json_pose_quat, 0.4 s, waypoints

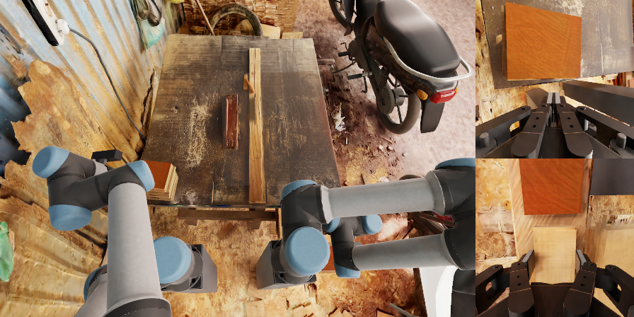R 133 -424 -232, 10 20 -98, 6 98 21, 49. L 223 313 164, 10 -38 -92, -16 -92 37, 1. Camera -100 9 947, 47 -3 -88, -5 -100 1
{"right": {"position": [0.133, -0.424, -0.232], "rotation": [0.045, 0.037, 0.993, 0.102], "gripper": 0.049}, "left": {"position": [0.223, 0.313, 0.164], "rotation": [0.192, 0.977, -0.068, 0.063], "gripper": 0.001}}

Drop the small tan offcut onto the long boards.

{"right": {"position": [0.134, -0.422, -0.233], "rotation": [0.046, 0.038, 0.993, 0.104], "gripper": 0.009}, "left": {"gripper": 0.000}}
